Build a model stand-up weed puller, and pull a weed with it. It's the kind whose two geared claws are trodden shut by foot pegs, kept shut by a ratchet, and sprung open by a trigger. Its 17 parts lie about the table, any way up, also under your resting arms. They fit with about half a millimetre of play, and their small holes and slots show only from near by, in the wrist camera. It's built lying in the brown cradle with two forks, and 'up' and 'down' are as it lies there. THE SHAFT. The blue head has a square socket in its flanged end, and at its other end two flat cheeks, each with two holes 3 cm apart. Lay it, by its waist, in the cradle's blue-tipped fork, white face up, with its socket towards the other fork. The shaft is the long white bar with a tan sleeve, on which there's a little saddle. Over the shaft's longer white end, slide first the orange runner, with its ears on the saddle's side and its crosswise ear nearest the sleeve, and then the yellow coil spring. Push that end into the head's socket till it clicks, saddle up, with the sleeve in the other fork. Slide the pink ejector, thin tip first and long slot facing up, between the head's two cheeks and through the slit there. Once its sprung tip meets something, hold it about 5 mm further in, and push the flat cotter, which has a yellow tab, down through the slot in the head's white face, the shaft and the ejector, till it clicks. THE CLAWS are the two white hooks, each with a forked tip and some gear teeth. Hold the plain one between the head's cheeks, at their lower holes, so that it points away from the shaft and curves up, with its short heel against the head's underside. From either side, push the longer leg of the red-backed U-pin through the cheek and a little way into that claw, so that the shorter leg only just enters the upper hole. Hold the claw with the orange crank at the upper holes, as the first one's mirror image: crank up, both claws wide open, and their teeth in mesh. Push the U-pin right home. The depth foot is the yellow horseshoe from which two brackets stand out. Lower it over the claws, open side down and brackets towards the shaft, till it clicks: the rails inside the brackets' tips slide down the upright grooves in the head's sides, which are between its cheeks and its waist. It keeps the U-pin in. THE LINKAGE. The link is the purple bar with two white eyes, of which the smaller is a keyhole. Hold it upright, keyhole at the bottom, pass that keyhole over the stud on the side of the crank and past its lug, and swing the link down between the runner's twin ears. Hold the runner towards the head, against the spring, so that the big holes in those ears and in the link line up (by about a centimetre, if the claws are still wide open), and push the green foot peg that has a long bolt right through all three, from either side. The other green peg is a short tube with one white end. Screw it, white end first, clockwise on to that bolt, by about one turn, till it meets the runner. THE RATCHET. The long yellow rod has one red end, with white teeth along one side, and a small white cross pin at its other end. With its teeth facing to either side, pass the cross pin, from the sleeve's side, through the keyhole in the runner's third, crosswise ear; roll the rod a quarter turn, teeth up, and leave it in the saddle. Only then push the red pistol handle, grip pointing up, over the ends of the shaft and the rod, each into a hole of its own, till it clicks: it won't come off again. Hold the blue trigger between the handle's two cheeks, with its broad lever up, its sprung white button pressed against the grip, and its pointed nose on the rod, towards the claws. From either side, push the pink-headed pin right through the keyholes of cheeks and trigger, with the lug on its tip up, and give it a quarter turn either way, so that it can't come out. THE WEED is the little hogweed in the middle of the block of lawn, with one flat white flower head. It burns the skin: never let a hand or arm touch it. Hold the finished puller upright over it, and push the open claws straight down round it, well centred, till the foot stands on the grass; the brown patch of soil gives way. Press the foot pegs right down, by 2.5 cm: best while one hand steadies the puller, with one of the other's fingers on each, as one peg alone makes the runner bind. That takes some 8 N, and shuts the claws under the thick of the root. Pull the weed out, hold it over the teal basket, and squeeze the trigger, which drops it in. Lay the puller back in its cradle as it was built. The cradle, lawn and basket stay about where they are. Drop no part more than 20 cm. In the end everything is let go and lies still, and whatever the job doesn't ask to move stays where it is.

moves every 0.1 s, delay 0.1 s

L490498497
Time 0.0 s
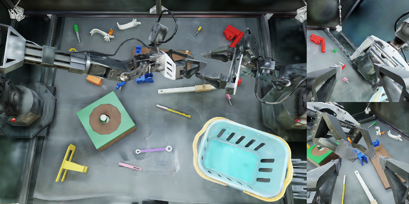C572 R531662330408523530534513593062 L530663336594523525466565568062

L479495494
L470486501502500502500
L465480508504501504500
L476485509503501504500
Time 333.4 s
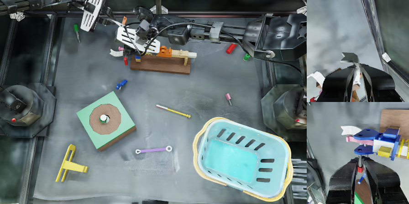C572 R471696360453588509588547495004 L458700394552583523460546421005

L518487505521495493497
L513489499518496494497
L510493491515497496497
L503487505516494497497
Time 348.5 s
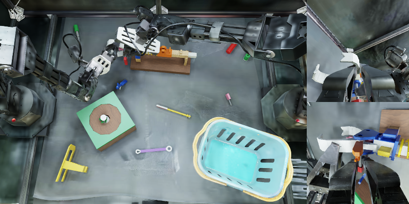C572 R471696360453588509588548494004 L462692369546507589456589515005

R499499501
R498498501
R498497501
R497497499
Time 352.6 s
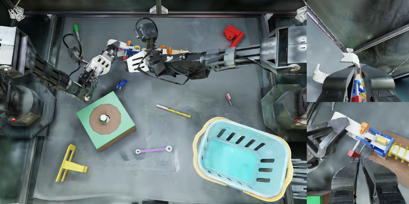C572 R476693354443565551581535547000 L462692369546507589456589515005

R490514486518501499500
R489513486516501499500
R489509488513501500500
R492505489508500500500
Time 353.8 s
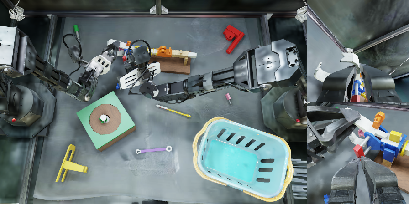C572 R471699352449544574586517548000 L462692369546507589456589515005

R494503486
R494503486
R494502486
R494502486
R494503486
R494503486
R494502486
R496501489
R498501491500498500500
R500501494500499500500
R500500494
R500500494
R500500494
R500500495
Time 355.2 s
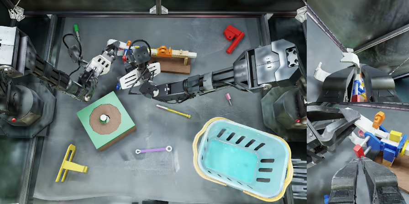C572 R471700352449544574586518549000 L462692369546507589456589515005

R500500494
R500500494
R500500494
R501499494
R502499494
R502499494
R501498495
R501497494
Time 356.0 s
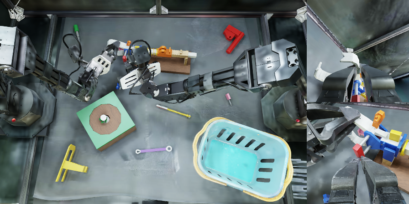C572 R471700352449544574585517549000 L462692369546507589456589515005

R502496494
R502496494
R502496494
R502496493
R501495491
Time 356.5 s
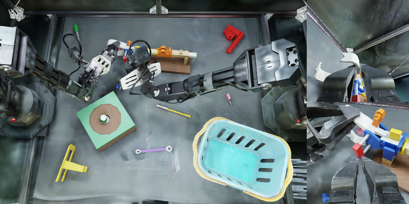C572 R471701352449544573585517549000 L462692369546507589456589515005

R500495492
R500495493
R500495492
R500495492
R500495492
R499494492
R499494492
R499496493
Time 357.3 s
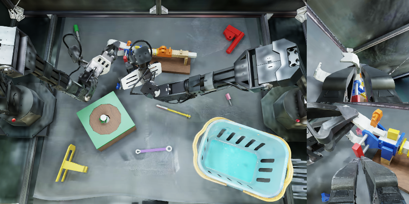C572 R472700352449544574586517549000 L462692369546507589456589515005

R499497493
R499497494
R499497493
R499497493
R499497494
R499497493
R499497493
R499497493
R499497493
R499497493
R499497495
R499499497
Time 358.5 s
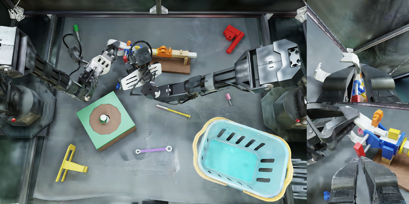C572 R472699351448544574585518549000 L462692369546507589456589515005

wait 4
R497501500
R495502500
R493504501
R491505502
R494507502
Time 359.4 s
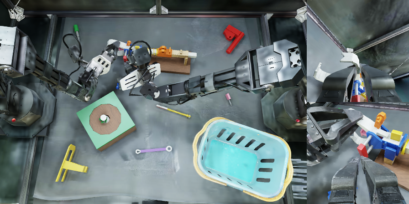C572 R470698350448543574585519549000 L462692369546507589456589515005

R496508502
R498508502
R498508502
R498508502
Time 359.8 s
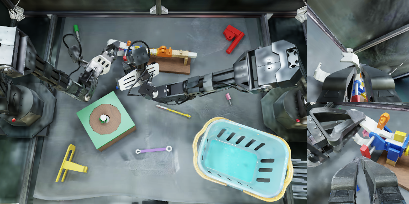C572 R470698350448543574585519549000 L462692369546507589456589515005

R498508502
R499508502
R499507502
R499507502
R499507502
R499507502
R499506502
R499504503
R500502502
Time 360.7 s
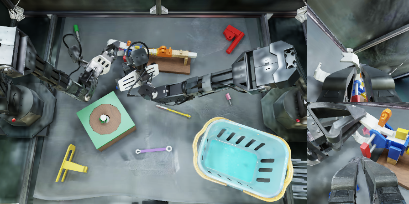C572 R469700350448543573585518550000 L462692369546507589456589515005

R500500502
R500500502
R500500502
R500500502
R501501502
R501501502
R501501502
R500500502
R501501502
hold
R501500502
R501500502
R501500502
R501500503
R501500506
R502500509
R503500509500502500500
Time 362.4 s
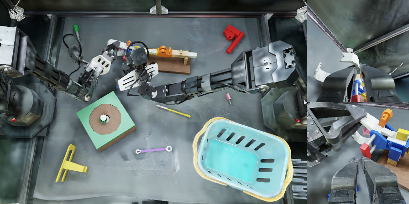C572 R469700351448543573585518550000 L462692369546507589456589515005

R503500508
R503500508
R503500508
R503499509500502500500
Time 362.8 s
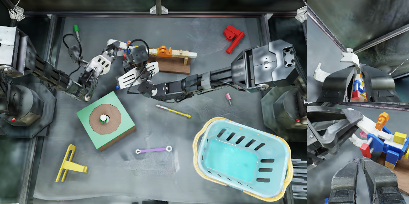C572 R469700353448543574585518549000 L462692369546507589456589515005

R504500509
R503499509
R503499510
R503499510
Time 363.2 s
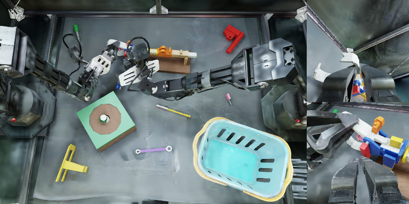C572 R470700355449543575586518548000 L462692369546507589456589515005

R503499509
R504499511
R505499513
R506500514
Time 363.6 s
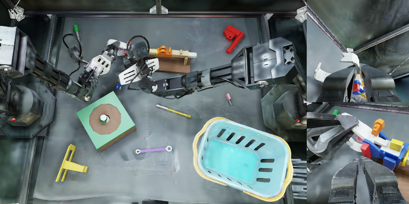C572 R469700356448543574585518549000 L462692369546507589456589515005

R507499517
R509498520500504500500
R510498520500504500500
R511498523500505500500
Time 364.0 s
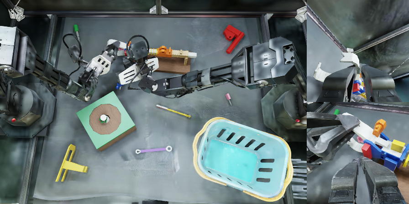C572 R469700356447543573585517551000 L462692369546507589456589515005

R512498526501506500500
R500500500500500500500
hold
R501500502
R501500502
R510494492500500499500
R519488482500499499500
R526477484499492495500
R526469487498486493500
R526468495497483491500
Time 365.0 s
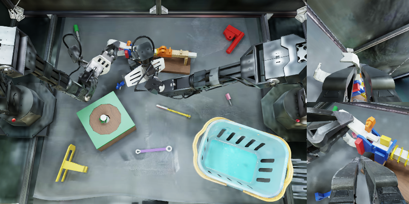C572 R475697353446546570582513555000 L462692369546507589456589515005

R528470502496483490500
R527474505496484490500 L500500500500501500514
R525476504496486491500 L500500500500500500513
R520484501496488493500 L500500500500500500509
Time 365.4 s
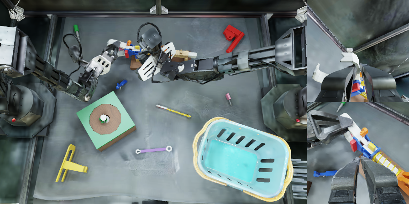C572 R483688353439556557570503572000 L462692369546507588456589516011

R516487500496490495500
R512493501496491496500 L493498488
R510495502496492496500 L488496474499500501500
R507497502496494497500 L498483473497504501500
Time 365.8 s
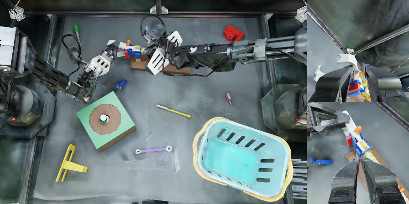C572 R488684355438562547559498581000 L461692367545507589456588515016

R505498502496496498500 L509471481496506501500
R503498501496497499500 L512467491495505500500
R502497501496497500500 L514466492496507501500
R500494501497496500500 L519463491497509501500
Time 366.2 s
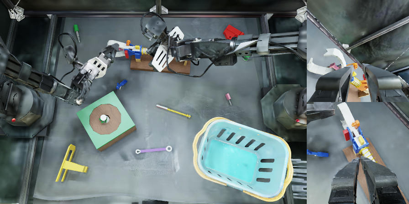C572 R491685356439567541553496585000 L463683361551512585454588515016

R500493503497497500500 L521462490497510500500
R499493504497496500540 L523467487499513503500
R500492505497495500540 L525471483500516507500
R500493505497495499540 L525480481502517509500
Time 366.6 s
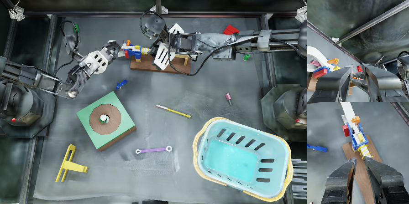C572 R492686357439571536545494589021 L470672356561517577452585520016

R501493506496495499531 L525487479502518510500
R501494507496492497518 L524495478503518510500
R502495509496491496507 L522498478504517511500
R503498510495489494500 L520499478505517511500
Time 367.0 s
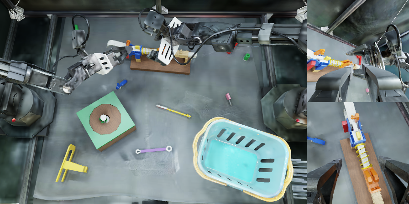C572 R493686359440575528534492594061 L478670349574525563445577533016

R504502512494487492500 L520498477505517510500
R499514509495490494500 L518498475506517509500
R494523507496494497500 L517497475506518509500
R492517502497498499500 L516496474507518509500
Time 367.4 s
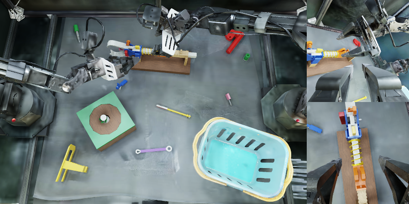C572 R495688363445582516519493598061 L483671341581533549443565550016

R494507501 L515496473507519508500
R495500500 L513495473507518507500
R496499500 L512495472507519507500
R496499500 L511495472507519507500
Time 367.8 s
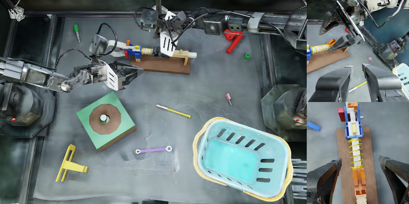C572 R494692363446583514517494598061 L487673332585539534449553567016

R496499500 L509495472508519507500
R497500501 L508494481505512503500
R498500501 L506493482504511502500
R497499501 L506492482505512502500
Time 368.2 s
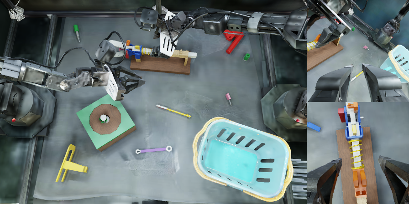C572 R494692363446583514517495598061 L489674325587545521458543580016

R497499500 L506493482505512503500
R497499500 L506492487503508501500
R498499500 L505491488501507500500
R498499501 L504491489502507500500
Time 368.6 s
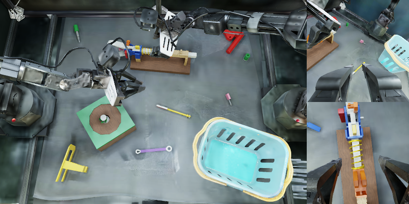C572 R494692363446583514517495598061 L490674320586548514466536587016

R498499500 L505491489503507500500
R498499500 L505491489503507500500
R498499501 L505491488502507500500
R498499501 L504491489501506500500
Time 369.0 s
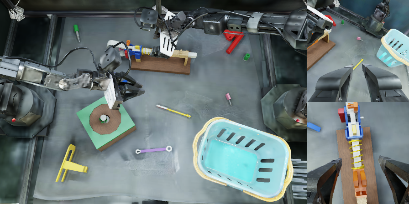C572 R494692363446583514517495598061 L490674317586550509472531591016

R498499500 L504491493500504499500
R498499500 L505490496
R498499500 L505490497
R498499501 L505491498
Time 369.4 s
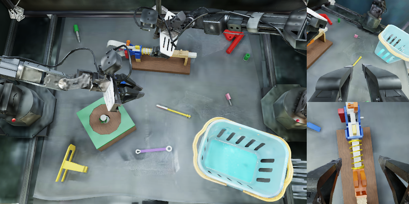C572 R494692363446583514517495598061 L489675315585552506476529592016

R498499501 L505491498
R498499500 L505491498
R498499500 L505491498
R498499500 L505491498
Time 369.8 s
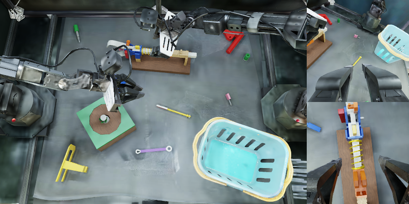C572 R493692363446583514518495598061 L490674315585552506476529592016

R498499500 L505491499
R498499500 L505491499
L505491499
L505491498
L505491498
L504493499
L503493499
L503494499
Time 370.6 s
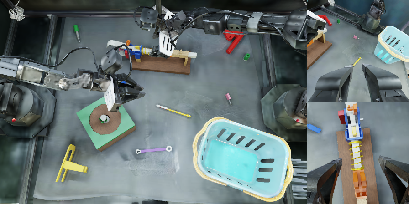C572 R493691363445582514518495598061 L490674315586551506476530592016

L502495499
L502496499
L502496500
L502496499
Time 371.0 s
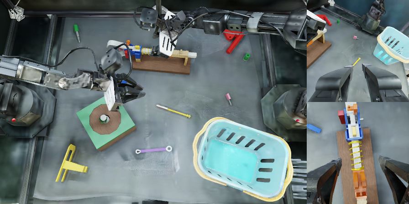C572 R493691363445582514518495598061 L490673315586551506476531592016

L502497499
L502496499
L502497499
L502497500
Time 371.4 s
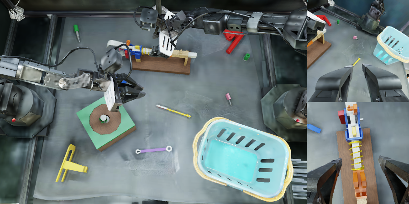C572 R493691363445582514518495598061 L490673315586551506476530592016

L502497500
L502494495505505499500
L503491491510510500500
L497499480505514504500
L491510471498515509500
L492509477496510507500
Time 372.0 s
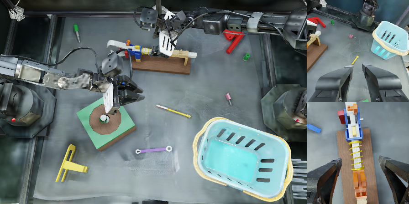C572 R493691363445582514518495598061 L490673311585553499486524596016

L497499486503510503512
L501491491511511499512
L499491487512515499508
L495494481511518501500
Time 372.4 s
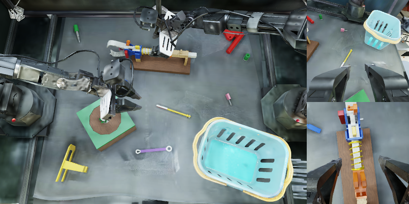C572 R493691363445582514518495598061 L488674305581557490499518598027

L492497478509519503500
L491498478509520503500
L489498479509520503500
L489497479508520502500
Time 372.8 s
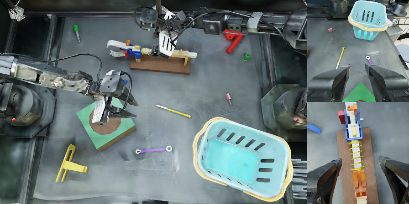C572 R493691363445582514518495598061 L485674298576562480522506597028

L487497480508520502500
L487497480508520502500
L486497481508520502500
L485497482508520501500
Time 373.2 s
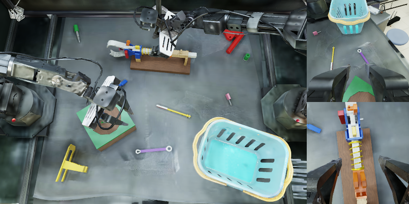C572 R493691363445582514518495598061 L480675291567567469545496589028

L484497484508520501500
L483497484507520501500
L482498485507521502500
L481498486507521502500
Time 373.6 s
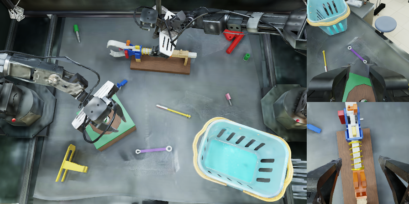C572 R493691363445582514518495598061 L474675285557572461566488574028

L480501488507521502500
L479503489506520502500
L477507491506520504500
L477509492506520504500
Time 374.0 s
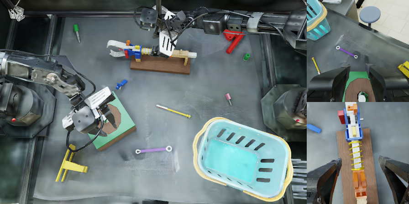C572 R493691363445582514518495598061 L466677281544578455583484553028

L475513495506520505500
L474515496505520506500
L471520497505519508500
L468524498504519510500
